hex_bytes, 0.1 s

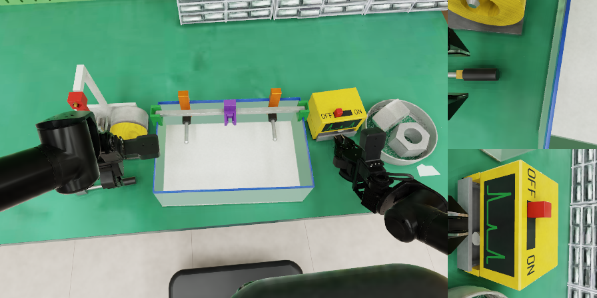R 334 840 410, -13 50 85, 99 0 15, 14. L -277 795 287, -3 100 6, 19 6 -98, 42. Camera 862, 0 91 42, 100 0 0

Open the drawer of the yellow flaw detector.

7BC802798800800800FFF800800800800800800965
